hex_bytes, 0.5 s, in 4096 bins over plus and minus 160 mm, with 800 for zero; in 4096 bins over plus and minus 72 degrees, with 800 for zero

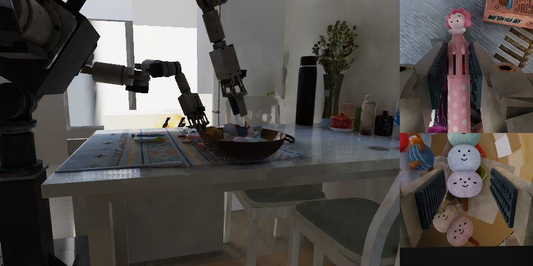R 114 65 745, 32 94 10, 31 0 -95, 37. L 19 184 985, 38 85 -37, -69 0 -72, 16. Camera 214, 0 17 99, 100 0 0

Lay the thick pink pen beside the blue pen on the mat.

8008008008008008008658CB7FF6B5800800800E2E
